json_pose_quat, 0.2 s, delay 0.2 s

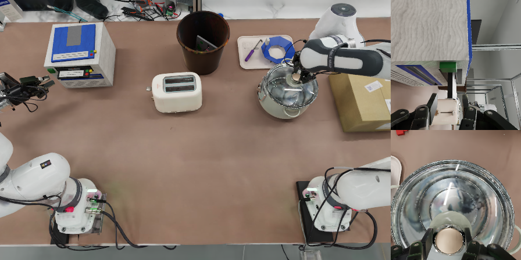R 470 -422 194, -1 0 -100, -96 -27 1, 46. L 486 677 163, 52 -85 -4, 2 -3 100, 35. Camera -94 17 1061, 35 0 -94, -1 -100 -1
{"right": {"position": [0.470, -0.422, 0.194], "rotation": [0.003, 0.798, -0.603, -0.002], "gripper": 0.046}, "left": {"position": [0.486, 0.677, 0.163], "rotation": [0.668, 0.693, 0.195, 0.190], "gripper": 0.035}}

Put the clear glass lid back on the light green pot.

{"right": {"position": [0.467, -0.420, 0.192], "rotation": [0.003, 0.798, -0.602, -0.001], "gripper": 0.006}}
